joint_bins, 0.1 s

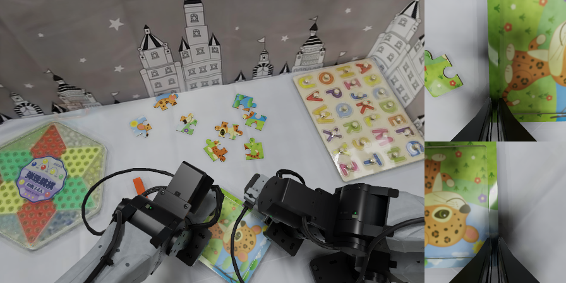R joints 55 54 22 -37 5 14, 122 -80 32, 29 25 -93, 65 -76 0, 9. L joints -45 68 32 -43 3 4, 136 82 29, 9 -16 -98, -76 -65 4, 9. Camera 7 67 684, 43 -11 -90, -25 -97 0

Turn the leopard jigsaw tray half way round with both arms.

141 131 130 123 136 156 0 132 138 135 129 132 149 0
